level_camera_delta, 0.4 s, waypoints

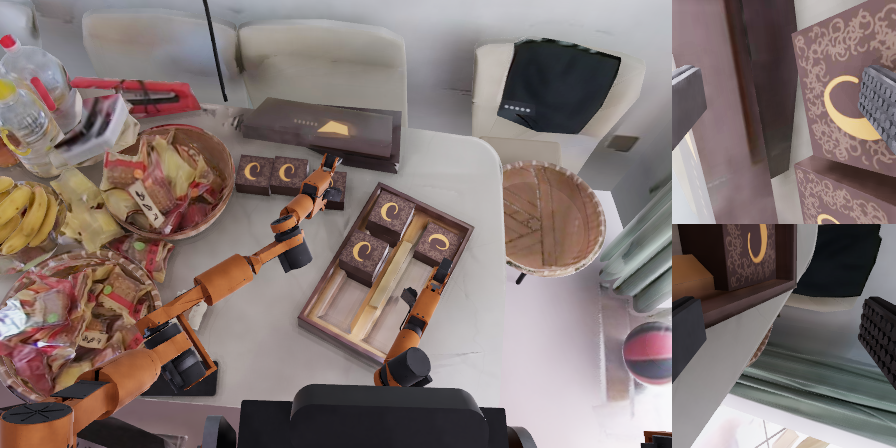R 249 1240 506, 43 42 80, 22 -91 36, 71. L 17 1280 778, 31 61 73, -24 79 -56, 72. Camera 1364, 2 89 45, 100 -2 0

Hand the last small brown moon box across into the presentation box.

R500500500500500500501 L499502489499500501501
